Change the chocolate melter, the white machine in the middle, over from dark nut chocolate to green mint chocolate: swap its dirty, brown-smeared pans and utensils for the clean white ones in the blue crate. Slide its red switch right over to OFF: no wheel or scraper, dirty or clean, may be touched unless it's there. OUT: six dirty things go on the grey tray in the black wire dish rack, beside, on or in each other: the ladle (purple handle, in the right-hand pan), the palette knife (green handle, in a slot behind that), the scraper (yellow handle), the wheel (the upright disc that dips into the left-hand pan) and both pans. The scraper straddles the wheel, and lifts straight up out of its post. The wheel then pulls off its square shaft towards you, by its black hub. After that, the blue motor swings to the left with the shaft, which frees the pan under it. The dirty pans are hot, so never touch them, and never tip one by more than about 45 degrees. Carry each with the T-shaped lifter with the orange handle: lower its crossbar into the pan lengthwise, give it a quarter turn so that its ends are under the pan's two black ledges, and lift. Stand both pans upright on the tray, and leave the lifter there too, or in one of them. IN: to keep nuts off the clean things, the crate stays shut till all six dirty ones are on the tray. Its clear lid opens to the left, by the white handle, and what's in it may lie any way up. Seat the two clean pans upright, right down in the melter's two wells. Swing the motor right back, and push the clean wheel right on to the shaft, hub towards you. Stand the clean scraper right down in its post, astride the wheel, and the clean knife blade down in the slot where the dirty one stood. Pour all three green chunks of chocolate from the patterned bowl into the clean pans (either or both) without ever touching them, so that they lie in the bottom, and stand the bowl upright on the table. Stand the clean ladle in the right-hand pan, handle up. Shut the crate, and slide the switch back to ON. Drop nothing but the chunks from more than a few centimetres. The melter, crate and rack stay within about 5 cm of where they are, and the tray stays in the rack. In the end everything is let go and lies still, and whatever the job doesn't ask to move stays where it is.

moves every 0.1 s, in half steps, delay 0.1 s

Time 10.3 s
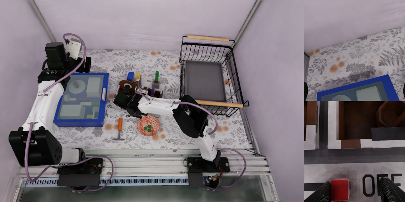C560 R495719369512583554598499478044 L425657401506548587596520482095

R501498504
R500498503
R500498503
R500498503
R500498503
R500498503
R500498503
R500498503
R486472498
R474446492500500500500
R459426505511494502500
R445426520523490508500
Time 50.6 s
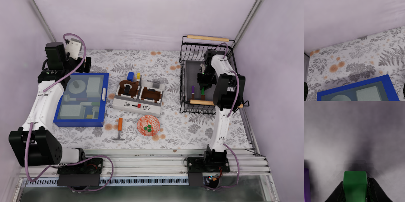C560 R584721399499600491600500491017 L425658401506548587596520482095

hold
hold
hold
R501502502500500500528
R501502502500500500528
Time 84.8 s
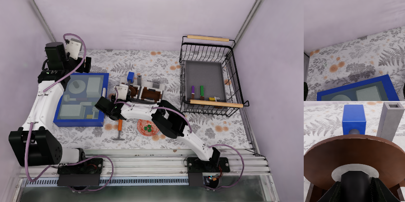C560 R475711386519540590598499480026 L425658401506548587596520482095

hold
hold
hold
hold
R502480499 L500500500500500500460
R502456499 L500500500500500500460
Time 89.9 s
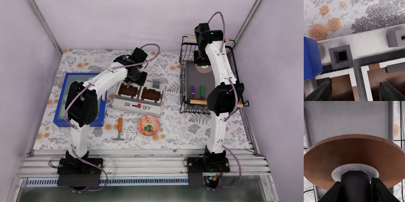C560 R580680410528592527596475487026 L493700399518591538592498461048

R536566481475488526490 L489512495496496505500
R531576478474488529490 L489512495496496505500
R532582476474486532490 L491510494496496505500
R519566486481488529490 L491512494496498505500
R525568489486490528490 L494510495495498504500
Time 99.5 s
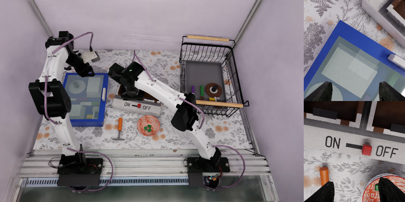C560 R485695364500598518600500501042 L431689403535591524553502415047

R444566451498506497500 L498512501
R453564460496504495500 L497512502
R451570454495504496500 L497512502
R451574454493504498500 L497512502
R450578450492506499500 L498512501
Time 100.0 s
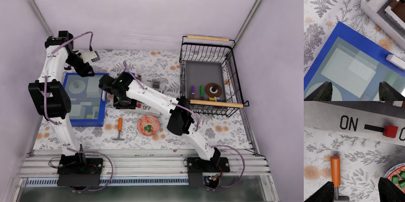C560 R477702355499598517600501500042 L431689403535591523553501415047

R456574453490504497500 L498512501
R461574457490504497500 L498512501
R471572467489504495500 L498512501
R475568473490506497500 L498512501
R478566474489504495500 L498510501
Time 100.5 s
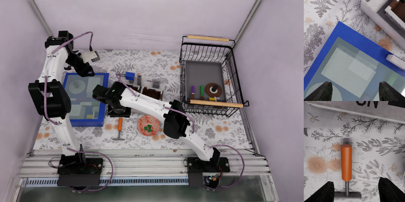C560 R471708349499599514600501500042 L431689403535591523553501415047

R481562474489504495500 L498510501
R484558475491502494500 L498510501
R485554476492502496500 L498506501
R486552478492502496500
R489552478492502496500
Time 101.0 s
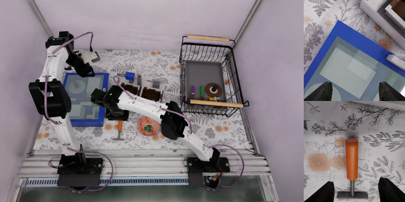C560 R469712346498599511600502499042 L431690403535591522553500415047

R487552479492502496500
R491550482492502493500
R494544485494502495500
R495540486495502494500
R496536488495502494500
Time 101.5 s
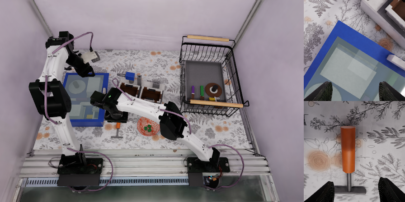C560 R468715345498600509600502499042 L431690403535591522553500415047

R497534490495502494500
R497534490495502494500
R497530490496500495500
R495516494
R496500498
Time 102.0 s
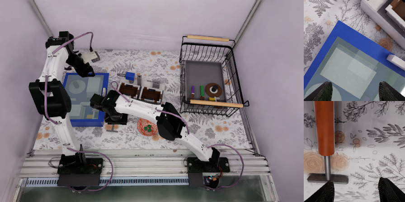C560 R468720343501600507600499498042 L431690403535591522553500415047

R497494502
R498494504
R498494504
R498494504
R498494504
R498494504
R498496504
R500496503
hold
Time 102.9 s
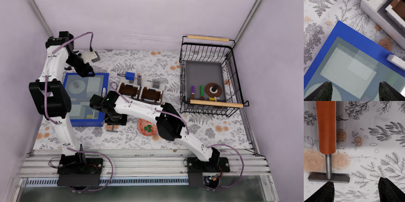C560 R467719343500600507600500498042 L431690403535591522553500415047

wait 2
R491498524502504509489
R482500543502506516489
R474500556503506520492
R476500555503506520500
R477502547503504518500
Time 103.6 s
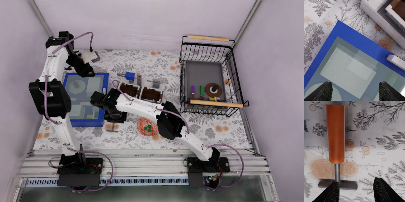C560 R465719350493599509600507494032 L431690403535591522553500415047

R478504534501500514500
R479506523499498513500
R481508519500498510500
R484512519499498508500
R487514519499498508500
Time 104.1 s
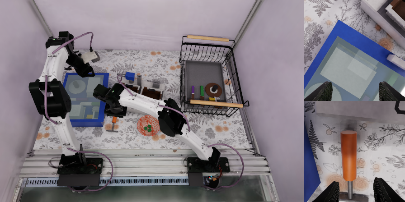C560 R462718355485598510598515492032 L431690403535591522554500416047

R489514523500500507500
R491514522499500506500
R492516513
R495516506
R495516504
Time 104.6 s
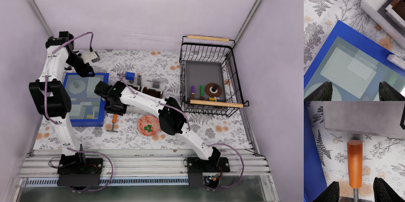C560 R462718358483598510598518490032 L431690403535591522554500416047

R497514502
R497514502
R496514501
R497512502
R497510500
R498502501
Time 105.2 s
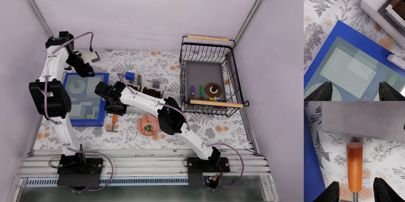C560 R461720358483598509598518491032 L431690403535591522554500416047

R498496501
R498496501
hold
hold
hold
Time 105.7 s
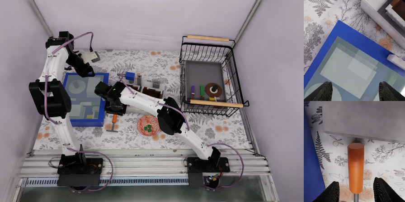C560 R461720358482598509598518492032 L431690403535591522554500416047

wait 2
R497518500
R493534500
R488546501501500502500
R493546500
R499546496
R499542496
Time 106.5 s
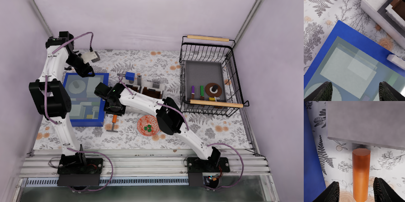C560 R459724359480597510598521492032 L431690403535591522554500416047

R500542493
R501542492
R503544490496500495500
R505544489495500494500
R505544489495500494500
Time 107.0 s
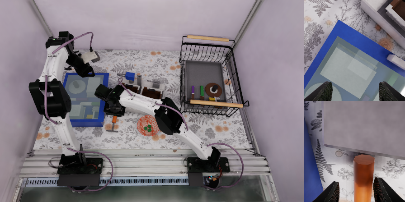C560 R458727360480597511597521492032 L431690403535591522554500416047

R505536489496500495500
R503524490
R503516490
R505516489
R506516488
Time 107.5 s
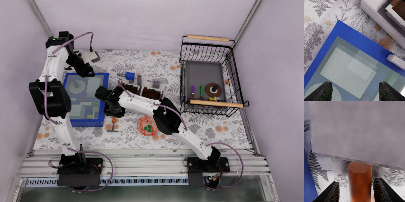C560 R458730360480597510597521492032 L431690403535591522554500416047

R506516488
R506514488
R503508490
R500504493
R499500496
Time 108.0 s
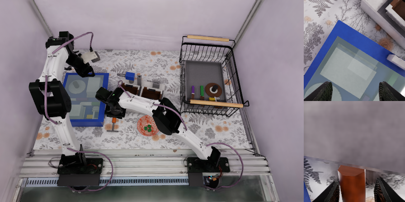C560 R459732359482598509598519492032 L431690403535591522554500416047

R499500496
R499500496
R499500496
R499500496
R499500496
R499500496
R499500496
R499500496
R499500496
R499500496
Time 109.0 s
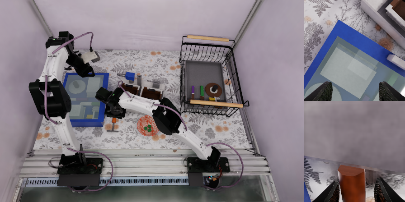C560 R459732359482598510598519491032 L431690403535591522554500416047

hold
R500500497499500498478
R500500497499500498478
R500498500500500500486
R503498508502500499490
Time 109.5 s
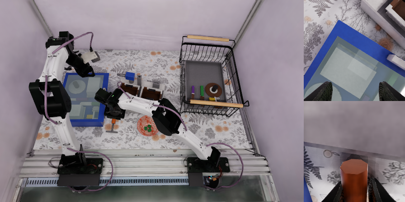C560 R458732357482598509598519493021 L431690403535591522554500416047

R508498514502502499490
R506498515502502499490
R505498514
R504498509
R503498508
R504498509
R503498508
R502498506
R498498504
R496498501
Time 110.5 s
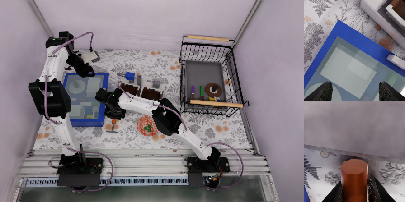C560 R459732358483598508598518491021 L431690403535591522554500416047

R496496501
R496498501
R496498501
R497498502
R497498502
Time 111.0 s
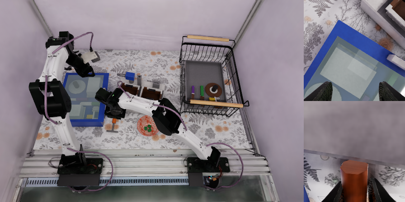C560 R459732358483598509598518491020 L431690403535591522554500416047

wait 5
R508470491499496498490
R520442480498494494490
R528402477504484495490
R533368474509474496490
R543340488519468499490
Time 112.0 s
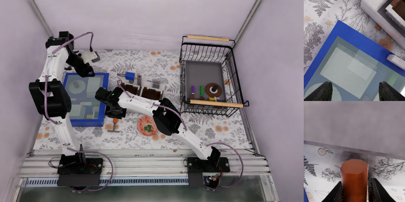C560 R462729357487599508599514496020 L431690403535591522554500416047

R531354492517474503490
R541352505522476503490
R550370528528480504490
R562376551536480506490
R567388567539486509490
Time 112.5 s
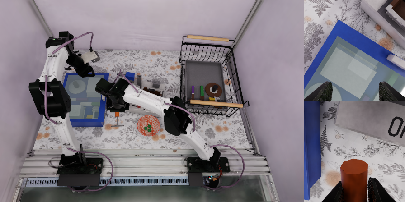C560 R467707359483597517598515514020 L431690403535591522554500416047

R562400581542492514490
R549414583542496516490
R545432578543500515490
R544440580543502515490
R539442570543502515490
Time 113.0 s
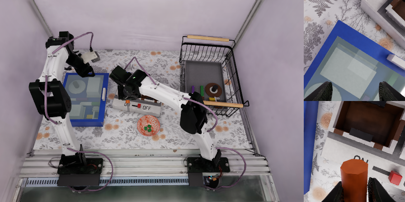C560 R480697374479590538597515518020 L431690403535591522554500416047

R544438574547504517490
R550436578550508518490
R547438570546508518490
R549438570550510518490
R551442569552512517490
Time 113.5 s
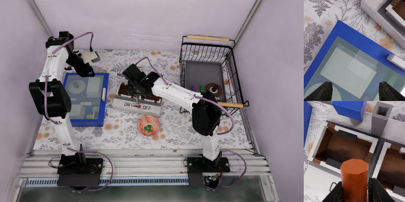C560 R490694385478581554597515518020 L431690403535591522554500416047

R543448555545510514490
R545446551548512514490
R542444546548512514490
R547448540547514513490
R540452530543512511490
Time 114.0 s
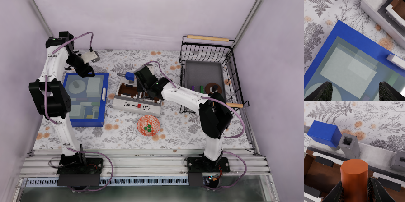C560 R500695392481569570598512515020 L431690403535591522554500416047

R532456524536510508490
R525462514530508508490
R523464511525506507490
R520464507523506508490
R521466505520506507490
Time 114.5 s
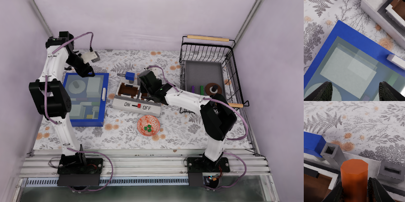C560 R504696394484562577599509514020 L431690403535591522554500416047

R522466503520506507490
R522466503519506506490
R520466503518506507490
R515462504518506507490
R511460502516504508490
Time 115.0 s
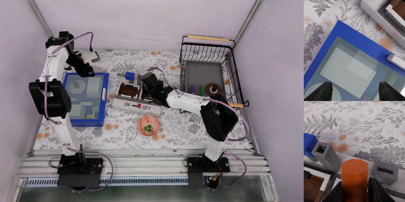C560 R506697394486559579599507513020 L431690403535591522554500416047

R508460501514504509490
R508462501513504511490
R508464501512504509490
R508466501512504509490
R504476502508502507490
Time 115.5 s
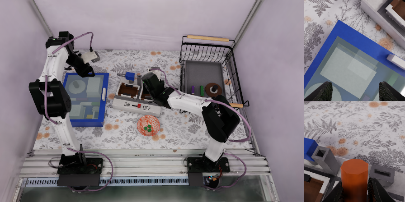C560 R507694394485555582599509512020 L431690403535591522554500416047

R501492502
R500504500
R499510498
R500510497
R500510497
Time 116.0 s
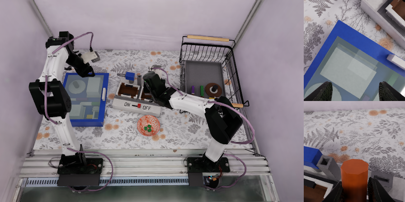C560 R508691395485553584599511511020 L431690403535591522554500416047

R499510498
R499508498
R500508500
R500508500
R500508500
R500522517
R503536535
R497546540500492500490
R486548538501484502490
R475546521502476503490
R473548507501472502490
R463536497501460502490
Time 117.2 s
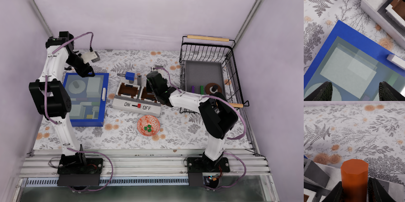C560 R511701401483554582599510513020 L431690403535591522554500416047

R455522493501450502490
R451504494502444503490
R455494496505444504490
R455492493505442504490
R456492488505442504490
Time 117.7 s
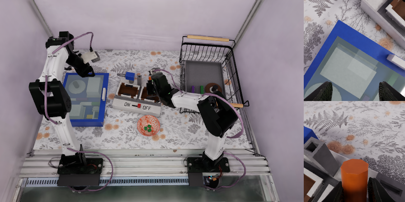C560 R506705400461556573591511540020 L431690403535591522554500416047

R457490485505442504490
R458490484506442505490
R459490481506442505490
R459490481506442505490
R457492479505442504490
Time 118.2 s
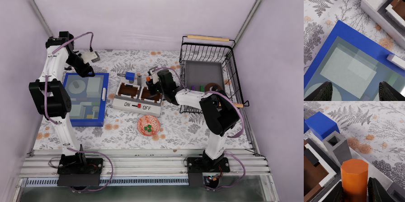C560 R504704399445555562579511560020 L431690403535591522554500416047

R457492479505442504490
R459492478505440504490
R460488480504440505490
R463486477502440503490
R464488474502440503490
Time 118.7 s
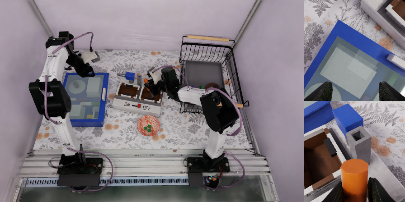C560 R501705397430555546560511579020 L431690403535591522554500416047

R466492468500440503490
R470494465500440503490
R474496465498440504490
R477496462498440504490
R479494461498440504490
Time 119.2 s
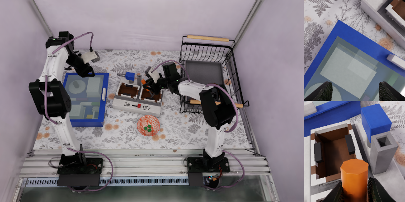C560 R498705394420556524536511593020 L431690403535591522554500416047

R482494461498440504490
R481488467500444507490
R481484474502448509490
R485470479501460512490
R488456484501472512490
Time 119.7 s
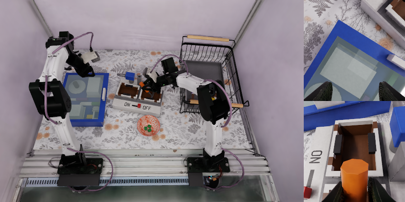C560 R496705391418557502511513599020 L431690403535591522554500416047

R491458487503480510490
R492464489503486510490
R491470492501488512490
R491472492501490512490
R491472492500490510490
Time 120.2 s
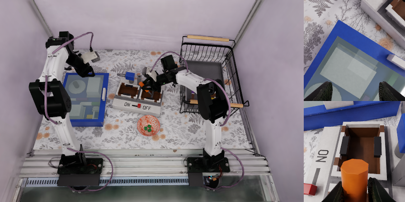C560 R496704390417556500507512599020 L431690403535591522554500416047

R491472492500490510490
R492472493500490510490
R492478493499492508490
R495488494499496506490
R496496495
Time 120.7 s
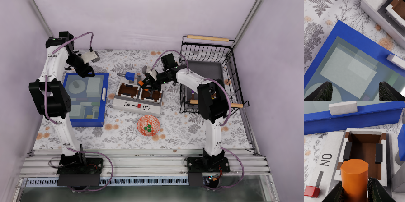C560 R495700390415553497503511599020 L431690403535591522554500416047

R496498495
hold
hold
hold
R502482499497500500490
R503462498
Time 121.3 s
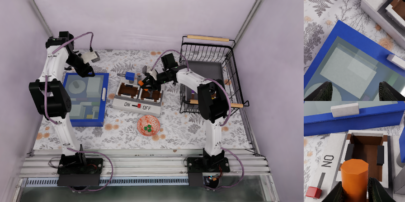C560 R495700389415553496503511599020 L431690403535591522554500416047

R497440492
R490420490497500500490
R488390487497504500490
R488362487498510501490
R509342498501520502490
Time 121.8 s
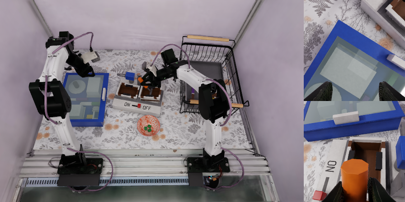C560 R494690390415553496504514599020 L431690403535591522554500416047

R530336510504530502490
R564358530504540499490
R588384545502548496490
R602420554500550493490
R600442555500550493490
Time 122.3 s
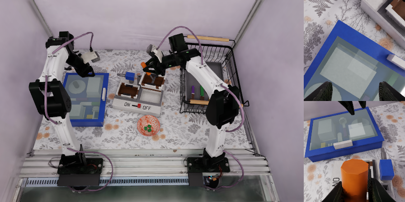C560 R505664396414549514523513596020 L431690403535591522554500416047

R583454546502542493490
R581458542504540495490
R580458541505538494490
R580460541506538495490
R586462546506540495490
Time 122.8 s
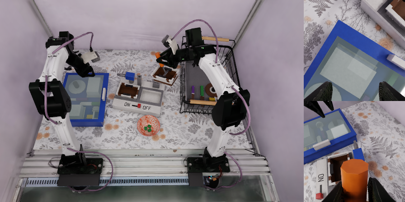C560 R517661403419551528540514590020 L431690403535591522554500416047

R590462548509542496490
R586464546509540496490
R588466549512540496490
R589468551512540496490
R588472552512540496490
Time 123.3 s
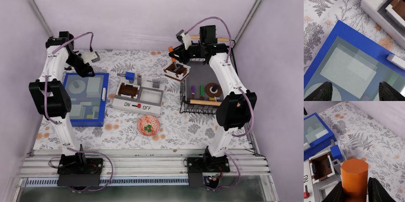C560 R534658411427551545559515579020 L431690403535591522554500416047

R591476553511540495490
R592478554512540496490
R591482553511540495490
R594484557514540495490
R595490559512542493490
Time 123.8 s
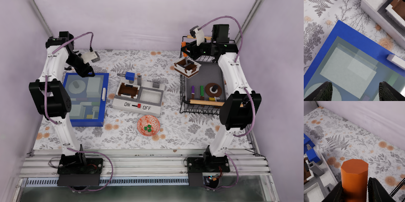C560 R548657418436551557572515568020 L431690403535591522554500416047

R595494559511542495490
R597504561511542495490
R598512562509542496490
R600520565508542494490
R603532566506542495490
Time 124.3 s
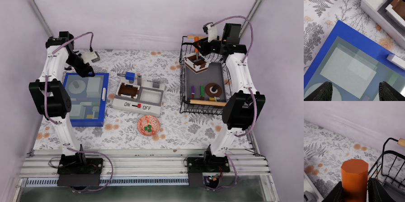C560 R566656426449548572585512552020 L431690403535591522554500416047

R604540567504542495490
R603542566504542495490
R603542563506542495490
R603542563508542494490
R603540559508540494490
